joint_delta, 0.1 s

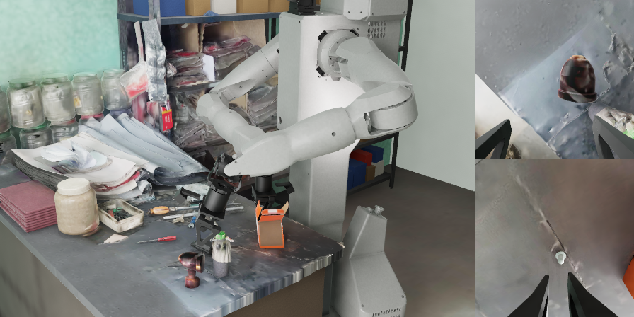R joints -54 -14 100 104 38 -16 83, 289 151 49, 0 -1 -100, 17 98 -1, 17. L joints 70 76 -90 -90 75 49 12, 599 476 182, 33 -16 -93, -38 -92 2, 71. Camera 963 1763 885, -32 -88 -34, -94 34 0

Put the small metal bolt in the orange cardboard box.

R520503499476518515489501 L500500500500500500500501
